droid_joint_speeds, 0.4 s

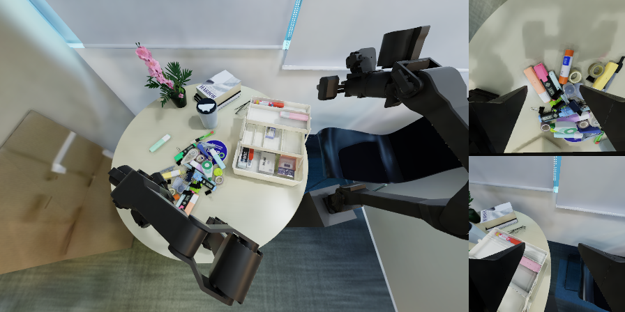R joints -1 70 74 -44 -1 1, 352 -234 285, 77 0 -64, -2 -100 -2, 86. L joints 46 73 48 -64 0 -69, 139 372 84, 3 2 -100, 91 42 3, 86. Camera 12 182 652, 41 -10 -91, -23 -97 1

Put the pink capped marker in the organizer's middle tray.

[0.00, 0.00, 0.00, 0.00, 0.00, 0.00, 0.00, 0.18, 0.02, -0.18, 0.14, 0.00, -0.63, 0.00]
